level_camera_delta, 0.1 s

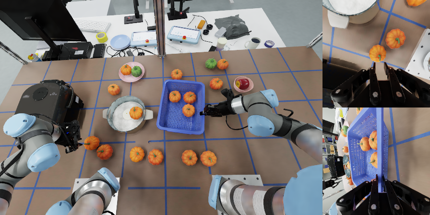R 206 701 287, -66 74 10, 74 67 -11, 14. L -472 685 131, 0 100 0, 34 0 -94, 30. Camera 806, -4 90 43, 100 5 0

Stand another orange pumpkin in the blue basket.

R500500500500500500486 L505515499500501500499
